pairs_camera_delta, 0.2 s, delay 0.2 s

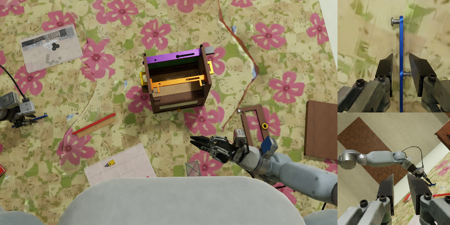R 75 84 959, -93 -31 -18, 3 -58 82, 20. L -517 26 1222, 19 17 97, 35 91 -23, 20. Camera 1200, 0 -26 -97

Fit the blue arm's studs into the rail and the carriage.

R: position x=+0 y=+0 z=+0 grip=-1 | L: position x=-1 y=+0 z=+0 rotation rx=+0.0 ry=+0.0 rz=-0.1 grip=-3
